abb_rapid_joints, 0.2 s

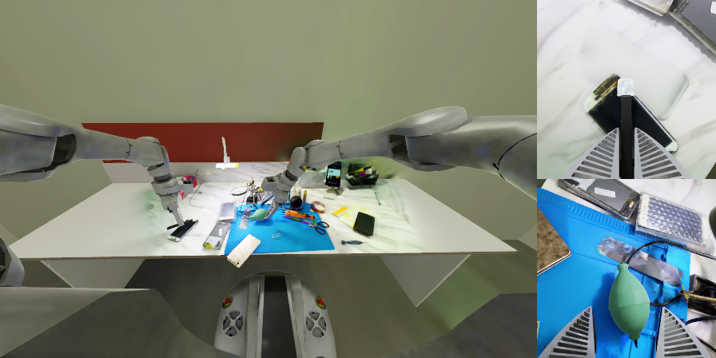R joints 10 -23 -119 -73 43 -10 40, 359 47 77, 14 45 -88, 92 26 28, 76. L joints -16 53 129 -68 -38 35 -58, 299 447 49, 1 0 -100, -86 -51 -1, 14. Base. Camera -236 25 592, 87 1 -50, 1 -100 0
T_ROB_R: MoveAbsJ [10.2,-22.9,-119.3,-72.7,43.1,-9.8,40.2], vmax, fine, tool0;
T_ROB_R: g_MoveTo 75.8;
T_ROB_L: MoveAbsJ [-16.2,52.6,128.6,-68.1,-38.4,35.5,-58.0], vmax, fine, tool0;
T_ROB_L: g_MoveTo 13.6;
Set_base [0.0,0.0,0.0];

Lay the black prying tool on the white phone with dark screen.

T_ROB_R: MoveAbsJ [8.5,-21.0,-119.2,-69.5,42.6,-8.5,40.4], vmax, fine, tool0;
T_ROB_R: g_MoveTo 77.3;
T_ROB_L: MoveAbsJ [-15.1,52.4,128.5,-67.6,-38.7,35.1,-57.3], vmax, fine, tool0;
T_ROB_L: g_MoveTo 0.0;
Set_base [-0.1,0.1,0.0];
